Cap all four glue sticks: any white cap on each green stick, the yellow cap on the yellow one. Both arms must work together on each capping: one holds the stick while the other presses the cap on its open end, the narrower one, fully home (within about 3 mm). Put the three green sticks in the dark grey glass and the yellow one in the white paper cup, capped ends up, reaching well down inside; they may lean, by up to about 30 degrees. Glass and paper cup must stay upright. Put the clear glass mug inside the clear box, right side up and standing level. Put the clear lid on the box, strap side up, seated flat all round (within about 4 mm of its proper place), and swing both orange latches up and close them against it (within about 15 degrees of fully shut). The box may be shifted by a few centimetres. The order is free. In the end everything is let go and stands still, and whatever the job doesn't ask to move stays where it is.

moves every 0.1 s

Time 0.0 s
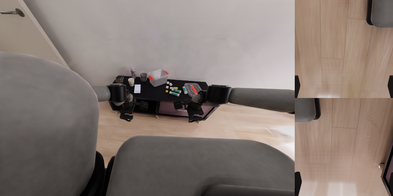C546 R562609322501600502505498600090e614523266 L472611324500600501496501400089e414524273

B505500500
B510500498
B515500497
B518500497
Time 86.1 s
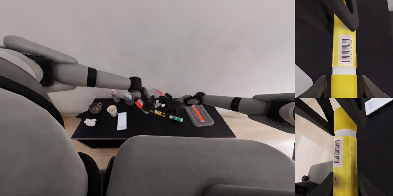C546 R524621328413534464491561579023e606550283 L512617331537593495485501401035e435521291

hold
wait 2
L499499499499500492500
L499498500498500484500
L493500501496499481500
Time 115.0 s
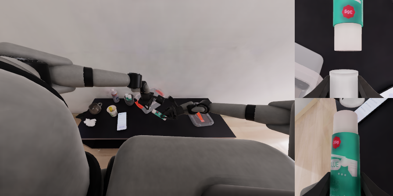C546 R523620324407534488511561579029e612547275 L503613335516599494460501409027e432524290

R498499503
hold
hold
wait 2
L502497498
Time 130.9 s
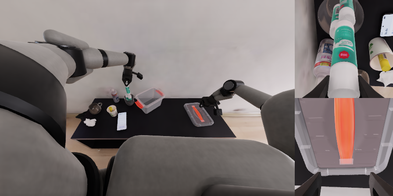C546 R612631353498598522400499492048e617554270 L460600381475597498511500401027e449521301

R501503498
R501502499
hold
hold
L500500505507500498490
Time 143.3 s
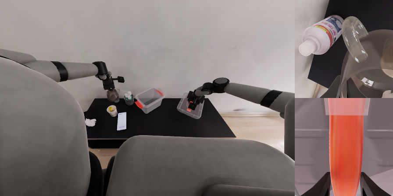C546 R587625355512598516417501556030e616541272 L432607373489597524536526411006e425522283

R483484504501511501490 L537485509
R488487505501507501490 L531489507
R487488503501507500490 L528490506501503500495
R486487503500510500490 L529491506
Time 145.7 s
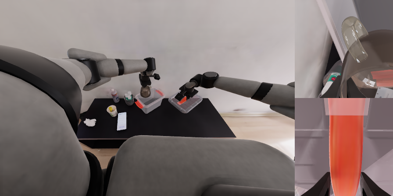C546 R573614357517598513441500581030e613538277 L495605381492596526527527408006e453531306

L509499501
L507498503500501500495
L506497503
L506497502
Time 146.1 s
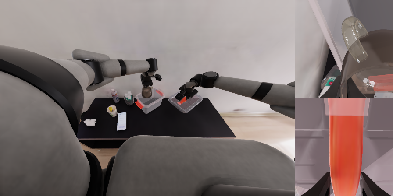C546 R573613358517598513441500581030e613538277 L498606381492597525527526407006e455532306

L507497502
L505497503
L502497502
L501497502
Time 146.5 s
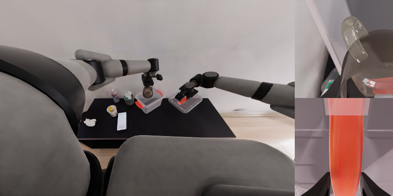C546 R573613357517598513441500581030e613538277 L500606381492597525526526407006e456532307

L500497501
L500497501
L500497501
L500497502
L500497502
L501498501
L500498501
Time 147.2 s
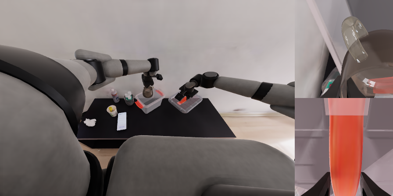C546 R573614357517598513441500581030e613538277 L500605381492596525526526407006e457532307

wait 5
L502515500
L504530501
L503530499
L502533496
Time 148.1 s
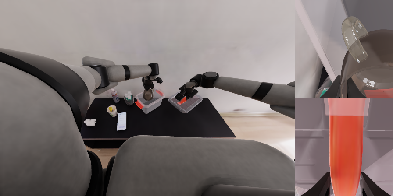C546 R573614357517598513441500581030e613538277 L500613381492597525527526407006e458538308

L501533501
L501534501
L502539497
L502539498
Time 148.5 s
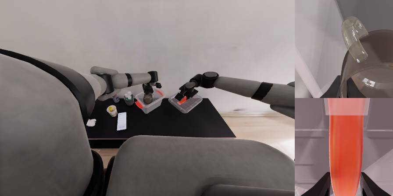C546 R573614357517598513441500581030e613538277 L500626382492596525527526407006e460545308

L502535499
L502534498
L502535499
L503528499
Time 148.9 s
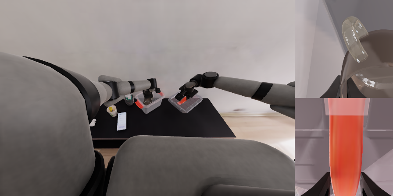C546 R573614357517598513441500581030e613538277 L500639382491596525527526407006e463552308

L504519498
Re498495501 L503509500500501499515
Re498495501 L502503501501501500515
R500498501 L500502500501500500513
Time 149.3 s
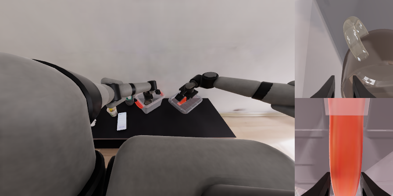C546 R573614357517598512441500581030e612537277 L501641382492597525526526407019e464554308

R500498502 L501503499
R501499501 L500504499
R500499501 L500504498
L501503498
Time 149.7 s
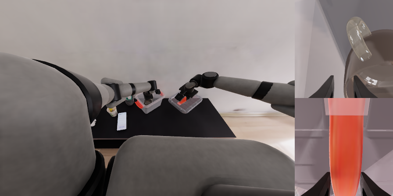C546 R573614357517598512441500581030e612537277 L500641382492596526526527407020e464554308

L501488496
L501473494
L499471497
L495469501
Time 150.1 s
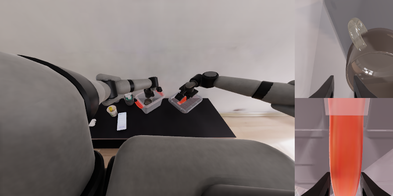C546 R573613357517598513441500581030e612537277 L502632381493596527526528408020e461549308

L495467498
L496463498
L497474501
L493477495501499495500
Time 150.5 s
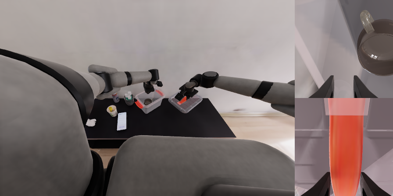C546 R573613358517598513441500581030e612537277 L502620381494596527526528408020e457542307

L489475487501499490500
L484481493502498493500
L480494493504497491500e465509482
L485500487505498485500
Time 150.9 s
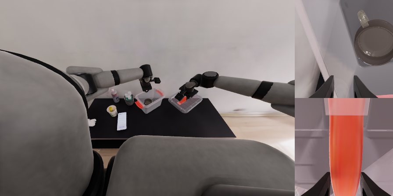C546 R573613358517598513441500581030e612537278 L500612378509594532531528409020e444542302

R486497497 L482507482504498485496
R471494495 L478509485503497489500
R461493492 L483507487503498489500
R473496495 L492503491502499493500
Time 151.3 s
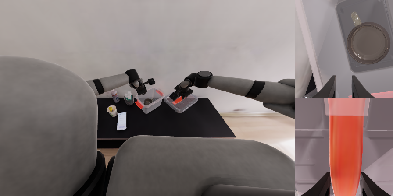C546 R562612356515598513441499581030e610538281 L494614373524590537538526411016e431547293

R477496497e490496511 L489504491501499493500
R473495497e486495514 L490502490503499490500
R463493497 L486503488504498489500
R475494498 L488507490501498494500
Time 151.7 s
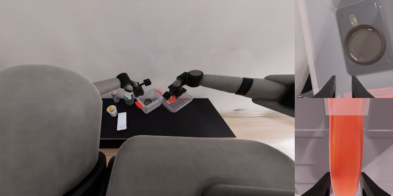C546 R551610356516598513441499581030e605537286 L490614370535584541542525413016e424548285

R475498501 L490506490501499493500
R472500505 L492501491503499490500
R463498507e473498521 L486503488503499489500
R475498503e480491514 L488506490501499494500
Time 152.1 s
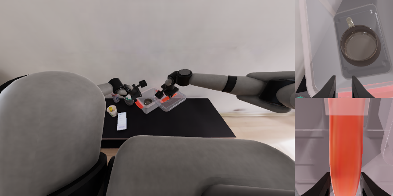C546 R540610358516598512441500581030e597539293 L487615366546577544546522414016e419548279

R476497509 L489504490502498494495
R472499515 L492500490504499490495
R465501515 L488503488503499488500
R475498510e477495513 L488506491501498493500
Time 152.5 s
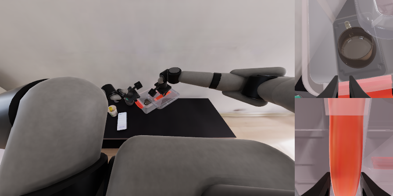C546 R529609363516598512441500580030e588539299 L485615363555568548549520415011e415547273

R477499511e475493512 L489504491501498494500
R474500517 L490500491503499490500
R465500518 L487502488504499489500
R473498511 L489505490502499494500
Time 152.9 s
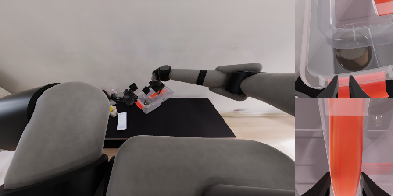C546 R520610370516598513442499581030e577539304 L482614360564558551552517416011e412545268

R477507509e474500507 L490505491501498493500
R477517512e468503508 L489501491503498490500
R472520512 L485504489503498489500
R477511505499497501490 L488506492501498494500
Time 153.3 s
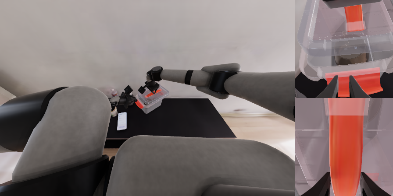C546 R512615374517598512442500582030e567541307 L479615357569547554555513418011e411545265

R488504500499497501490 L489504489502499491500
L486500486505499485500
R501499502 L486506487502499491500
R501499502e498493500 L489508487501500492500
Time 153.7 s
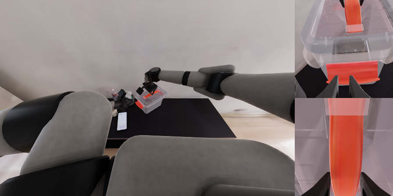C546 R510616374516598511441500581030e565542307 L474615353575533558559509420011e410546262

R501499502e497492500 L492501488503500489500
L489505488502499489500
R498502497 L493506490500500494500
R499502498 L496503493501501495490
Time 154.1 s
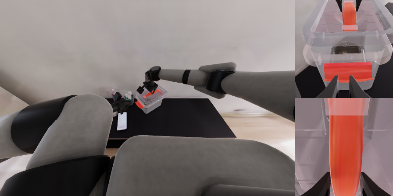C546 R511615375516598512441500581030e564540307 L472615350577521560560504420006e410549261

R500501498 L496500493502501494490
L495503493501500495500
L498502493501500495500
Re497493500 L498501495501500495500
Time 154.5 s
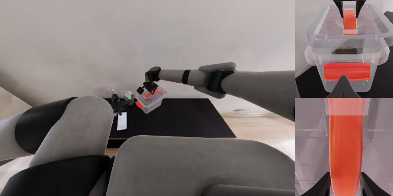C546 R510616374516598512441500581030e564540307 L470615348578515561561502421000e410551260

Re497493500 L497502494501501495500
L497501495501501495500
L498501496501500496500
L500500498
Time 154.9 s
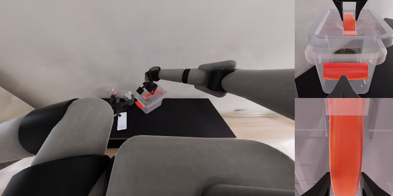C546 R510616374516598512441500580030e564538307 L468615347579510561561500421000e411553260

hold
hold
hold
hold
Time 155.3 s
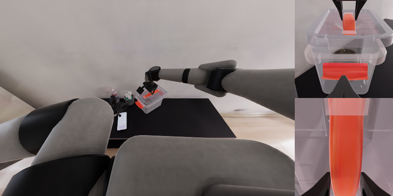C546 R510615375516598512441500581030e564538307 L468615347579509561561500421000e411553260

hold
hold
R499504501503499505490
R498506501505499510490
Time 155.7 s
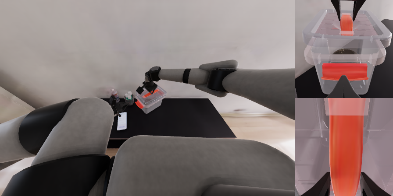C546 R508615375511598515439494579030e564538307 L468615347579509561561500421000e411553260

R503511501502501507490
R508514502
R501509501
R494503500
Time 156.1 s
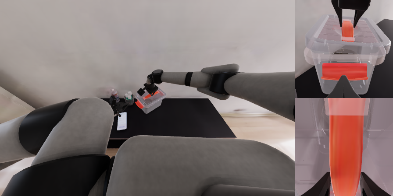C546 R509620375507599515440492580030e567541307 L468615347579509561561500421000e411553260

R490500500
R492500501
R495503501500500497490
R496505500499500495490
